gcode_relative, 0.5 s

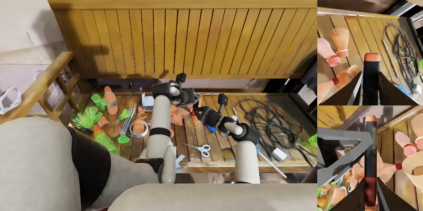R 547 -111 125, 80 48 -36, 12 -71 -69, 14. L 603 -108 146, 45 -73 -52, -37 -68 63, 22. Base. Camera 65 61 657, 70 0 -72, 0 -100 0

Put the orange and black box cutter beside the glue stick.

T1 G91 G1 X0.2 Y1.7 Z0.7 A0.0 B-0.1 C0.1 S7.2
T2 G91 G1 X-0.8 Y-1.0 Z0.6 A-0.4 B0.3 C0.1 S37.9
